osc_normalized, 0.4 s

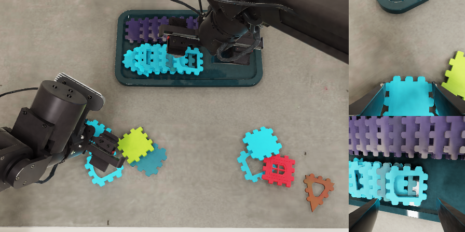R 367 -27 48, 13 29 -95, 1 -96 -29, 65. L 242 144 12, 46 -27 -85, -51 -86 0, 52. Camera -9 12 701, 37 0 -93, 0 -100 0

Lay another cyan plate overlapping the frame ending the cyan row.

[-0.255, -0.175, 0.030, -0.067, -0.120, 0.077, -0.47, 0.062, -0.009, 0.112, 0.003, 0.004, 0.004, 0.05]
